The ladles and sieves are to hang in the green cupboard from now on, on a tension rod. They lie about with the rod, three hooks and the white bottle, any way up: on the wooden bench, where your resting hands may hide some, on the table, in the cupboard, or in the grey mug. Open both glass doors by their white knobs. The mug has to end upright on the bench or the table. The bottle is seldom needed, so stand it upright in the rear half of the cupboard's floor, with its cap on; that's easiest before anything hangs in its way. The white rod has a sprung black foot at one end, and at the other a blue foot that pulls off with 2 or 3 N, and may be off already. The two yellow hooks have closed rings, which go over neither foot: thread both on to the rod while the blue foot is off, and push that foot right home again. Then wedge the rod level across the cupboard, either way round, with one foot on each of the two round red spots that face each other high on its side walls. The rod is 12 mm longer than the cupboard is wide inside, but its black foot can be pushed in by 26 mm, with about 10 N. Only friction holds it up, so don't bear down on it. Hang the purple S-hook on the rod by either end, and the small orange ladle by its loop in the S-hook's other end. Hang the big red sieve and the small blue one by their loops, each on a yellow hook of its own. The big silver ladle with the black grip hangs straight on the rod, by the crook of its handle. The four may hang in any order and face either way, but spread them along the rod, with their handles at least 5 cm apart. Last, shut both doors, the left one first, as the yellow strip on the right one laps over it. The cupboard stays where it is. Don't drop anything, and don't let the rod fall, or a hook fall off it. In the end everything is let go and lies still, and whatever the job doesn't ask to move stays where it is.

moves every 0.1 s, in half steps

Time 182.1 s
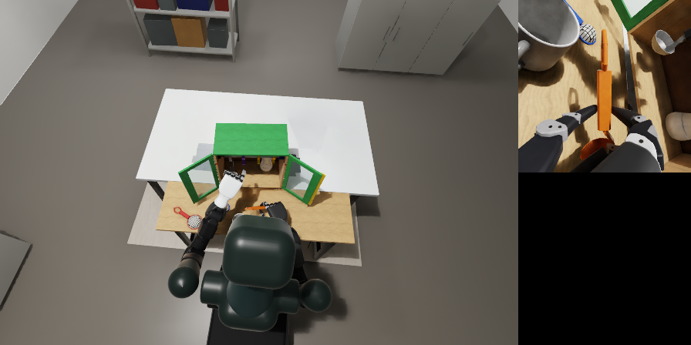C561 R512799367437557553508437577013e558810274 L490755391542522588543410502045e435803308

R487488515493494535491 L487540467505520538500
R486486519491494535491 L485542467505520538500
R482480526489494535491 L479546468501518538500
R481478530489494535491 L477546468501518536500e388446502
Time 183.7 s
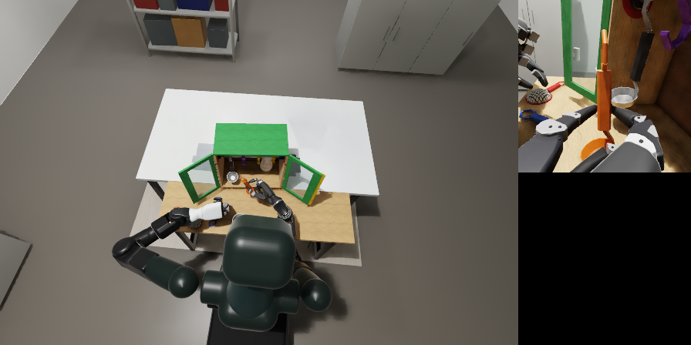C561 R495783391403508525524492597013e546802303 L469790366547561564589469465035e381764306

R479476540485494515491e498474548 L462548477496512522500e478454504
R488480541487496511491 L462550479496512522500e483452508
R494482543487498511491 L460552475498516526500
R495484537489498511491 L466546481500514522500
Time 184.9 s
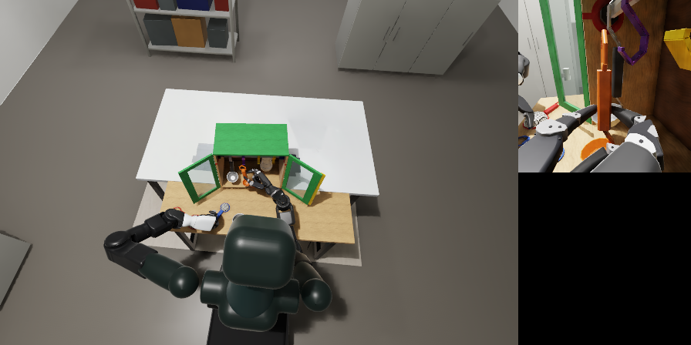C561 R492779401402500522522504598013e546796313 L456810357537576553585496447034e378753309

L494516497501506506500e503486516
L494514499503506508500
L494512501503506506500
L498508498
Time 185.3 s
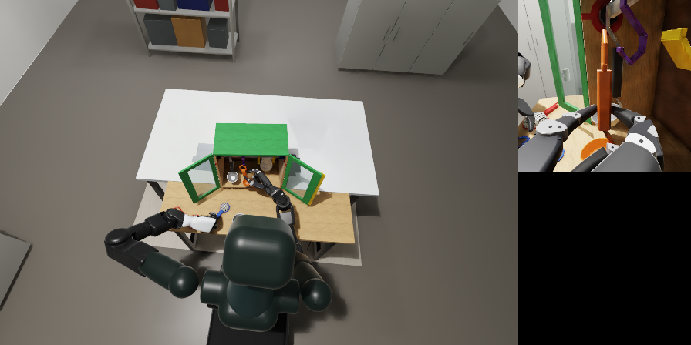C561 R492779401402500522522504597013e547796313 L455813357536577552583499444034e378751311

Re512500503
Re512500503
R502504502
R502500502
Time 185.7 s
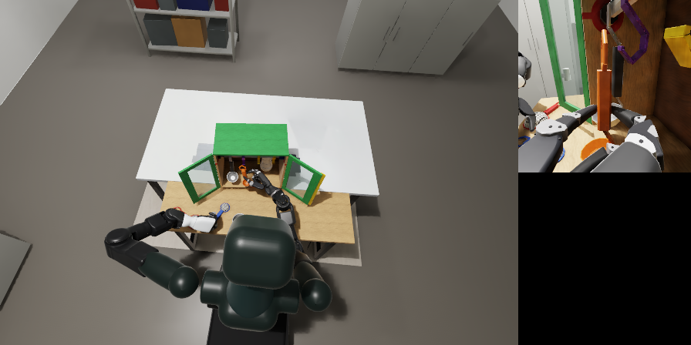C561 R492779401402500521521505598013e548796313 L455813357536577552583499444034e378751311

hold
hold
hold
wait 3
R498496500500500504491 L507508507
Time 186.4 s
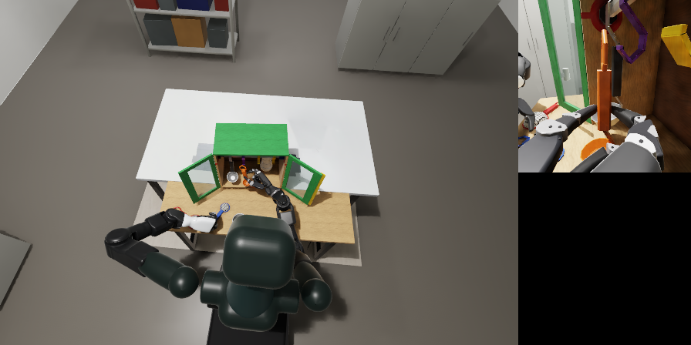C561 R493779401402500522522505597013e548796313 L455813357536577552583500444034e378752311

R498494502503500510491 L511518513
R498492504503498512491 L514524517
R496494502501498510491 L516526519
R496494502501500506491 L513520515
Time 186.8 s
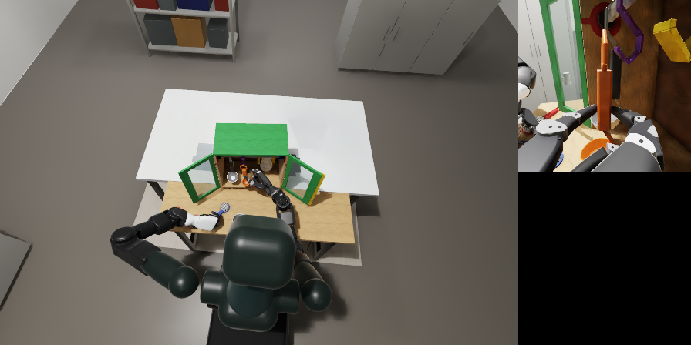C561 R492779401402495521521505598013e548796313 L457818360536577552583500444034e381755314

R494492501 L511516511e512504519
R494494499e510498503 L505508506500500500470e507496513
R496494498e510498503 L502508502498498502470
L502504500498498502489
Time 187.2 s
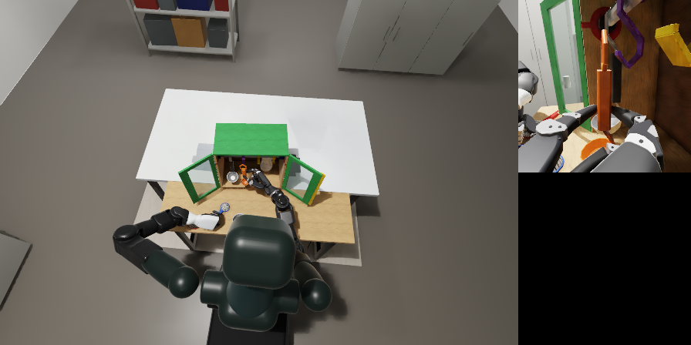C561 R492778401403493521521506598013e548796313 L458819362537576553582500443016e382756316

L500504498498498502489
L498506498498498502489
L498506500
L498504498
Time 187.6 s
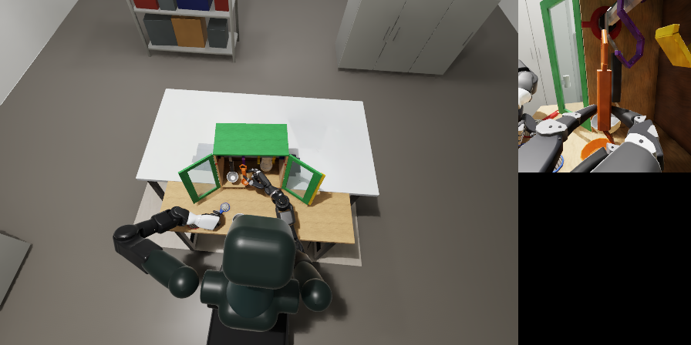C561 R492778401403493521521505598013e548796313 L458819362536577553582500443016e382756316

L498504498
hold
hold
hold
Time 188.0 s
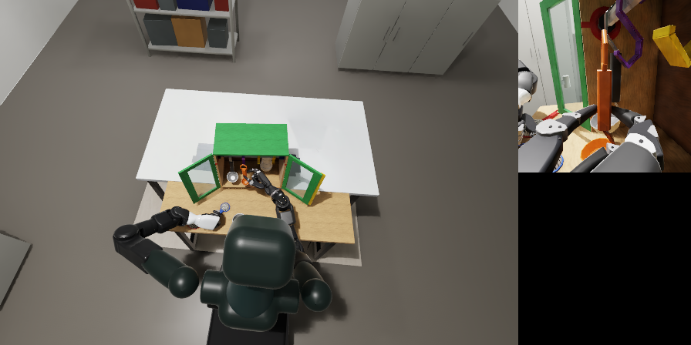C561 R492778401403493522521506598013e548796313 L458819362536577553583500444016e382755316

L500490500
L500480500
L498480500
L498478504
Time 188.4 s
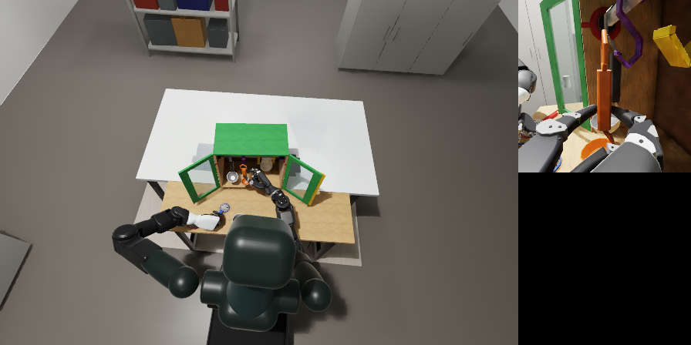C561 R492778401403493522521506598013e548796313 L458818361535578552583500444016e382754316

L501476506
Re514498505 L503474506
Re516498505 L501474506
R504504502 L501472506e497474508
